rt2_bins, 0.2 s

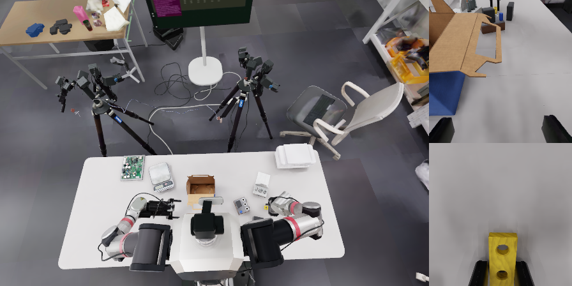R 171 -409 14, 0 0 -100, -99 14 0, 24. L 178 198 106, -3 -88 -47, -100 3 0, 87. Camera 8 -41 1442, 42 -1 -91, -4 -100 -1

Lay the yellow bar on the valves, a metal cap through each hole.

0 128 128 128 128 128 128 255 128 128 128 128 128 128 0
